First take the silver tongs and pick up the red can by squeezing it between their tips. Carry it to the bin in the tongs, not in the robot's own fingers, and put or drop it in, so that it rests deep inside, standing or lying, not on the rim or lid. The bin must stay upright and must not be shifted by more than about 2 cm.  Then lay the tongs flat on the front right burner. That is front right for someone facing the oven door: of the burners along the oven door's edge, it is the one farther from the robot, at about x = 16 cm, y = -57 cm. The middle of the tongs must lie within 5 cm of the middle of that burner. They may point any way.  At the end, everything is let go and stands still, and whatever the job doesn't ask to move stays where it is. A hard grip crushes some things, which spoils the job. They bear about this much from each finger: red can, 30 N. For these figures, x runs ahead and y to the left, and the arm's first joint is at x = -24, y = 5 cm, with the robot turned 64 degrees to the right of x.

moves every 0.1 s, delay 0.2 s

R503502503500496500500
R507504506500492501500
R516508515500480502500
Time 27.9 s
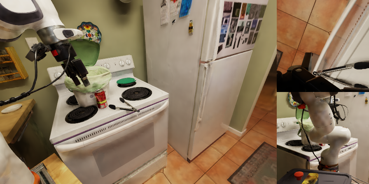C525 R438545356519598501423515562088e374481247

R524513522499471504500
R532518529498459505500
R537522534497452506500
R539524537496447506500
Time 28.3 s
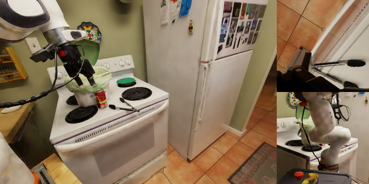C525 R442547360517598505412513546088e378479249

R540522539495445505500
R542521542494444504500
R543521544493443503500
R545523545493445502500
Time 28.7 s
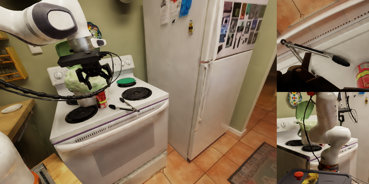C525 R452555368507599509400508495088e393471257

R546525545493447501500
R545527544493453500500
R544527543494458500500
R538524539496468500500
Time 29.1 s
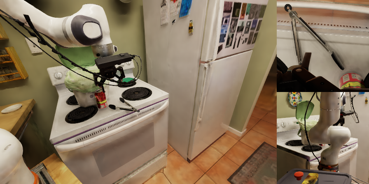C525 R463563379501600505418504443088e406466273

R533522535497476500500
R525515527499485500500
R518509521500492501500
R511502515501496501500
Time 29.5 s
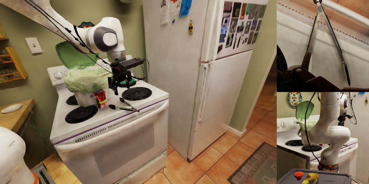C525 R473571388501600500441500420088e413466291

R507497511
R504495508
R503495507
R502496506
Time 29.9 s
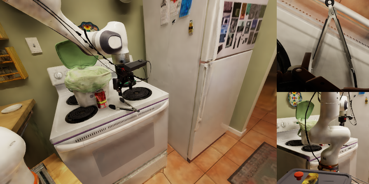C525 R476574391500600499444499417088e415466297

R502496506
R502497505
R502498503
hold
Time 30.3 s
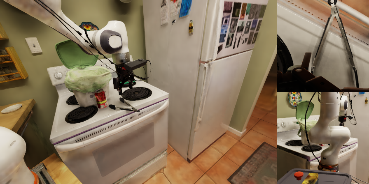C525 R477573392500600500445500417088e415466297

hold
hold
hold
hold
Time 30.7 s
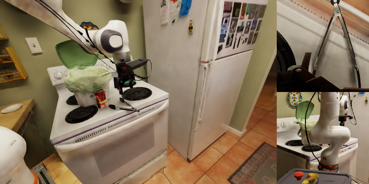C525 R477573392500600500445500417088e416467297

hold
R497504501
R495509503500499500500
R490524508
R487538512500498500500
R487550512
R488557509
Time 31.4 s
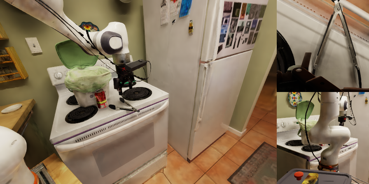C525 R476574393499600500445500416088e416467298

R491554505
R494548502
R496538500
R497530500
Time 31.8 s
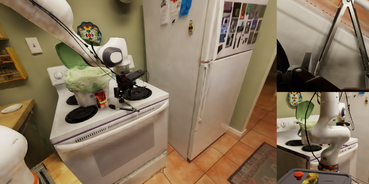C525 R473591397499600499446499416088e417469308

R496521499
R496515499
R496508498
R496504498
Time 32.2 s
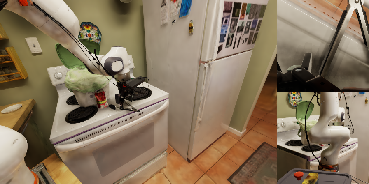C525 R473599398499600499446498416088e418471313

R496502498
R496502497
R496502497
R496502497
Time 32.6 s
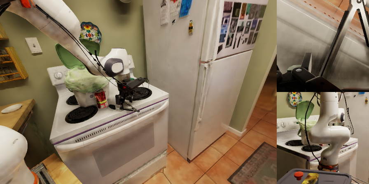C525 R473601398500600499446499416088e418472314

R497500497
R499498497
R499496498
R499496498
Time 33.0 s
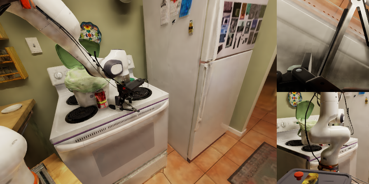C525 R472602398500600500447499415088e418472314

R499497499
hold
hold
hold
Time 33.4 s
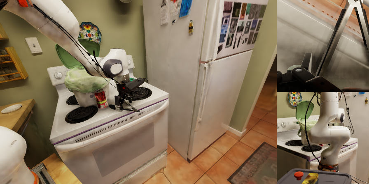C525 R472601397500600500446500416088e418471313

hold
hold
R501502500499499500476
R501503500499499500476
R501503500499499500479
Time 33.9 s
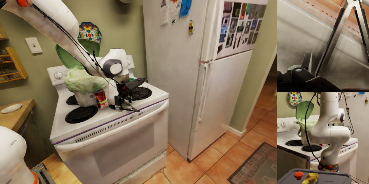C525 R472601397500600500447500415086e418471313

R501503500499500500489
R499496499
R497489497
R492469493499501500500
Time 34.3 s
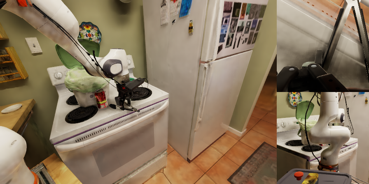C525 R472601397500600500447500415064e418471312

R487449488499503500500
R479429482499507499500
R473417477500510499500
R466422475500513499500
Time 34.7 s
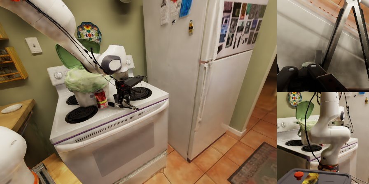C525 R470594396499600500447499415064e417469307

R462432474500515499500
R463451477499515499500
R466465481499513498500
R475479485498510498500
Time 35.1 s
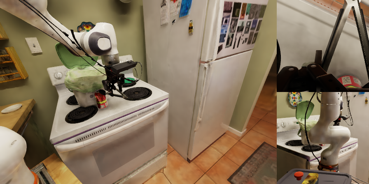C525 R460572391498600501438500421064e412465290

R483488489498507498500
R492494492498505498500
R498497494498504498500
R501499495498504499500
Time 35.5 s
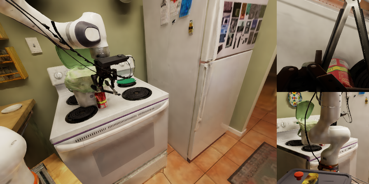C525 R452564388499600502433500426064e408465281

R502499496498503499500
R502498497498503499500
R503498497498503499500
R503498498498502499500
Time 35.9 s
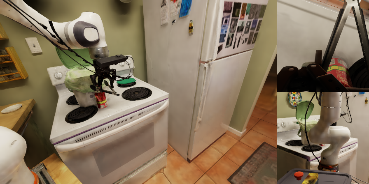C525 R451564388499600501432500427064e408465280

R502497499
R501497501
R501497502
R501498502
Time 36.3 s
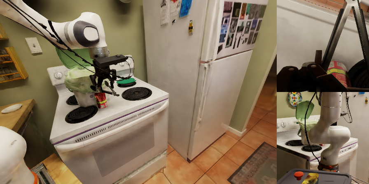C525 R452564387500600500430500428064e408465280

R500499502
hold
hold
hold
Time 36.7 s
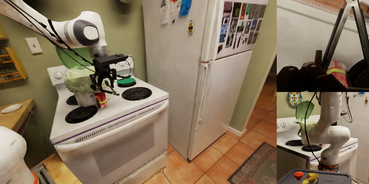C525 R452564387500600500430500428064e408465279

hold
hold
hold
hold
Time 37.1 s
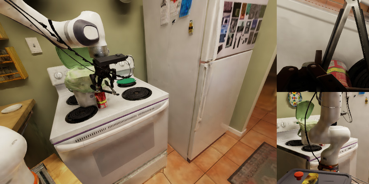C525 R452564387500600500430500428064e408465279

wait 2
R501505502
R501509502
R501518504
R500527505
R498534508
R496539508
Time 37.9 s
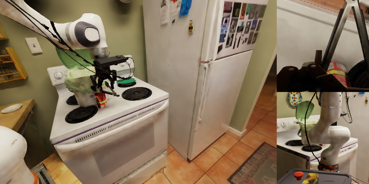C525 R452566387499600498430498428064e409465281

R492538509
R489536509
R486528509503501500500
R484522510503501500500
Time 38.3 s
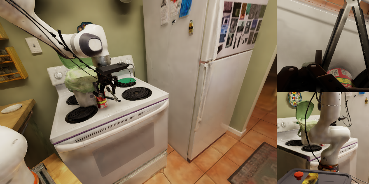C525 R451576389500600497431498428064e410465287

R485514508503501501500
R487509506503501501500
R490505504503501501500
R493504502503501501500
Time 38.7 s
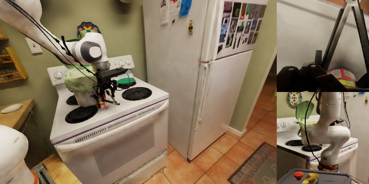C525 R449582392501600497431498428064e410465291

R494503501503501501500
R494503501503501501500
R494503501503501501500
R494503501503501501500
R495503500503501501500
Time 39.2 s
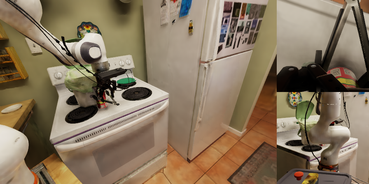C525 R447582392501600497431499428064e410465292

R497502498
R500500497
R501498497
R501496498
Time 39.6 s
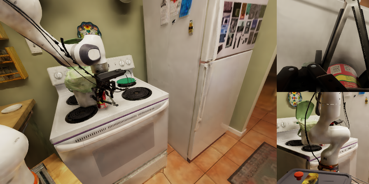C525 R446583393500600499430499428064e410465292

R500496499
R500498499
hold
hold
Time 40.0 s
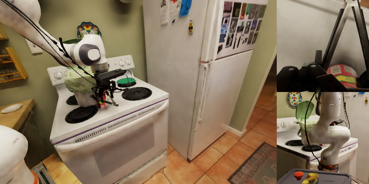C525 R446583393500600500430500429064e410465291

hold
hold
hold
R500500500500499500474
R500500500500499500474
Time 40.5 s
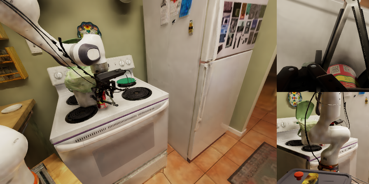C525 R446583392500600500430500429064e410465290

R500500500500499500477
R500500500500499500483
R500500500499500500483
R500499500499500500484
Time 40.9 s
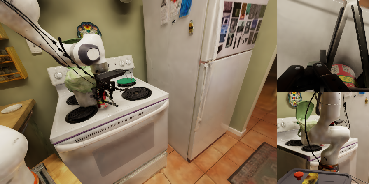C525 R446583392500600500430500428055e410465290

R505498496
R509498491
R516490484
R521482478
R519461477
R516444479
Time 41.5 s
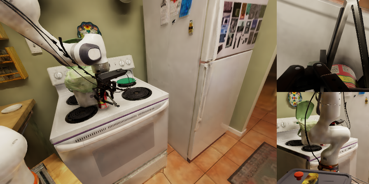C525 R449582391500600500430500428055e410465289

R511423485
R509409491
R507403495
R507402498
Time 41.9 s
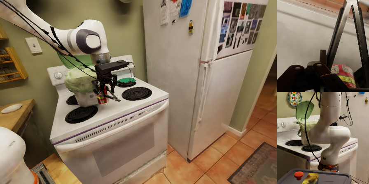C525 R452567386499600500430499429055e408465281

R502410503
R499417509
R490433519
R484445527
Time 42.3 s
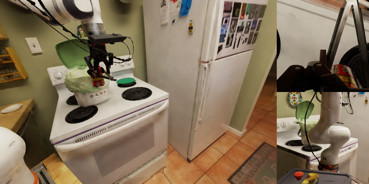C525 R452542384498600502430500428055e406466273

R472462542497502499490
R463474554497503500490
R456492564497503501490
R454504568497503501490
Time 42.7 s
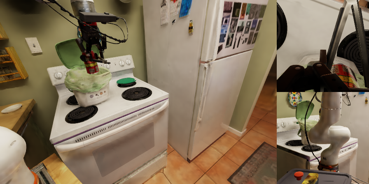C525 R446522390501600503432502427055e405465276

R461519562496503501490
R468529555497504500490
R479540544498504500490
R486546535499504500490
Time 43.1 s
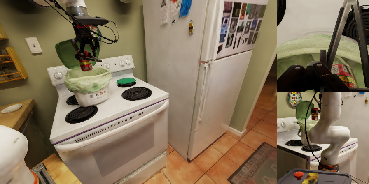C525 R431523406500600501433501426055e406465288

R492545524500504500490
R495542515500504500490
R497532509501504500490
R497523506501503500490
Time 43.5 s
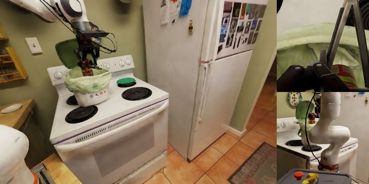C525 R426536415500600499432499426055e407466296

R498513504501503500490
R498507504501503500490
R498503504501503500490
R498502504501503500490
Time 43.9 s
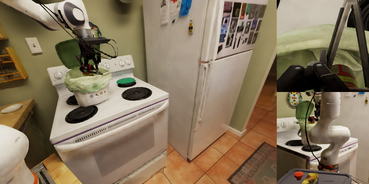C525 R426543415500600499432499427055e407466297

R498502504501503499490
R498502504501503499490
R498503503
R499502502
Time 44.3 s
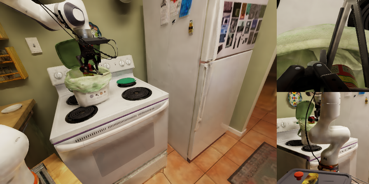C525 R426543416500600500432499427055e407466297

R501502501
R503501501
R503501500
R503500500
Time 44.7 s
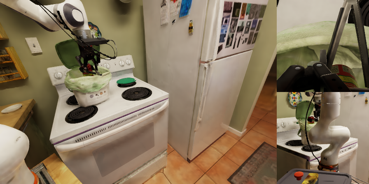C525 R425543416500600500430500428055e407466297

R503500500
R502500501
hold
hold
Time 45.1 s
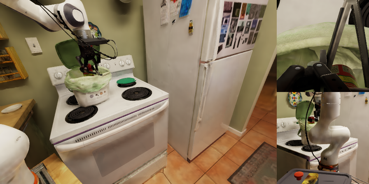C525 R426543416500600500430500429055e407466297

hold
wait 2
R500499501500500500514
R500499501500500500509
R500499501500500500509
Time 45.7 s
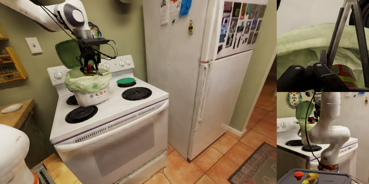C525 R426543416500600500430500428055e407466298

hold
hold
R500498500
hold
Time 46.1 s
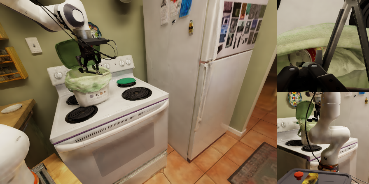C525 R426543416500600500430500428063e407466298

hold
hold
hold
hold
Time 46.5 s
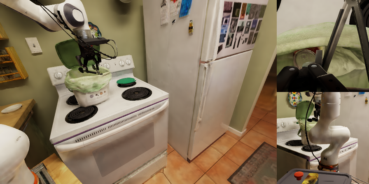C525 R426543417500600500430501428064e407466298

hold
R506499502
R513497504
R532493511
R548490517
R568490525
R581492532498498501500
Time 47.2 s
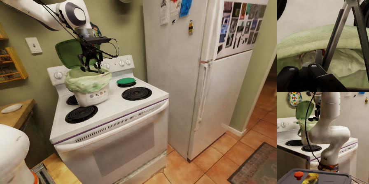C525 R430542418501600501429502429064e408466300

R587501537498498502500
R588509542498497502500
R582524544499497503500
R577536545499497504500
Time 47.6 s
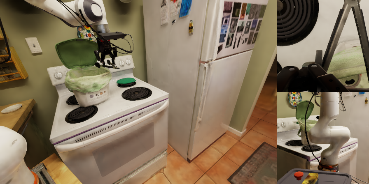C525 R454539426503600501428503430064e414470311

R566552543499497504500
R559563541500497504500
R546573537501497504500
R537578534502497503500
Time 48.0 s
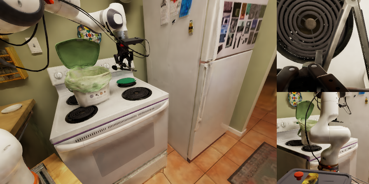C525 R477550436502600500428501430064e423480328

R525576528502497503500
R517571523503498503500
R510560519503498503500
R507552515503498503500
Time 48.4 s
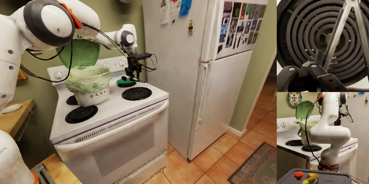C525 R488575443502600498429500430064e430492340

R505540512503498503500
R505533511504498504500
R504522509504498504500
R503515507504498504500
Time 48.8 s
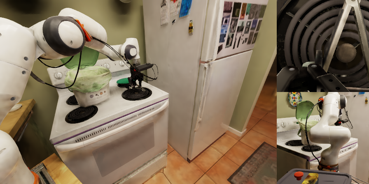C525 R490592447502600497429500429064e432499345

R502508506504498503500
R501503506504499503500
R500501505503499504500
R500500504503499504500
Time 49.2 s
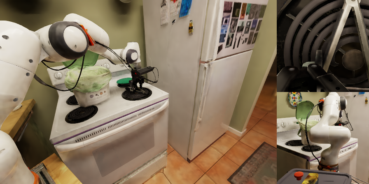C525 R491597448502600498429500429064e434501346

R500500503503499504500
R499501503503499504500
R500501502502499503500
hold
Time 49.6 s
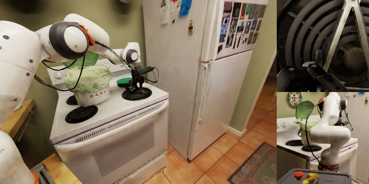C525 R491596448501600499429500429064e434501346

hold
hold
hold
hold
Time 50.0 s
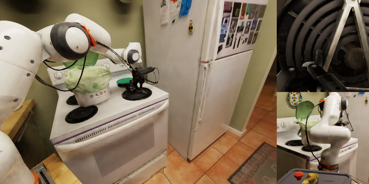C525 R491597448499600500430500429064e435502346

hold
hold
hold
R501500499500500500525
R501500499500500500525
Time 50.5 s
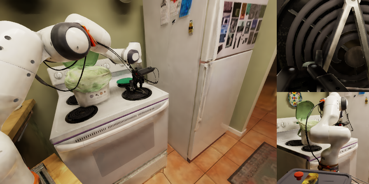C525 R491597449499600501430500428064e435502346

R501500499500500500522
R500499499500500500513
R500495499
R500490499
